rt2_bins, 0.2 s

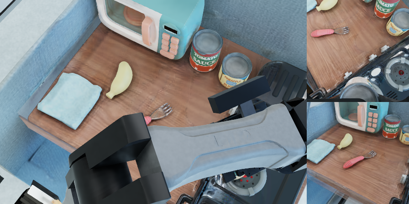R 292 -197 109, 23 43 -87, 84 -54 -5, 62. Camera 39 -173 823, 35 21 -91, 51 -86 0

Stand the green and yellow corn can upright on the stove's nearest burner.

0 128 119 126 128 127 129 87
